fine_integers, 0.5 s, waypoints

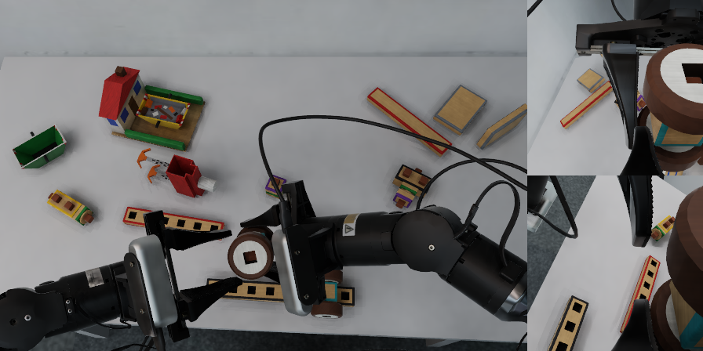R 167 39 273, 11 84 -53, 85 19 48, 51. L 140 72 307, 35 -87 -33, -87 -18 -45, 51. Camera 1 -6 849, 41 6 -91, 1 -100 -6
16744,3911,27286,-12799,-20881,-12455,5084,14019,7202,30650,15215,-17104,15255,5095

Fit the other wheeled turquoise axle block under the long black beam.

16737,3908,27282,-12783,-20874,-12463,912,14921,6105,29485,15474,-17171,15242,4988
